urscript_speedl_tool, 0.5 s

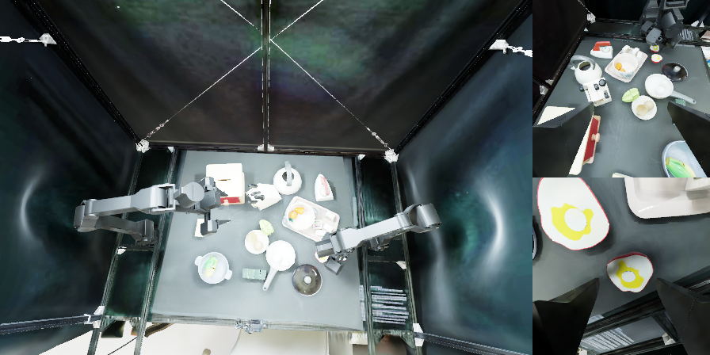R 305 1186 157, 19 98 -11, 59 -3 81, 67. L -139 941 281, 73 67 11, 13 2 -99, 86. Camera 1226, 0 92 39, 100 0 0

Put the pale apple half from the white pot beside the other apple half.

speedl(in_tool([-0.031, 0.004, -0.136, 0.00, 0.00, 0.00]), a=5) # right
rq_move(55) # right
speedl(in_tool([0.000, 0.000, 0.000, 0.00, 0.00, 0.00]), a=5) # left
rq_move(0) # left
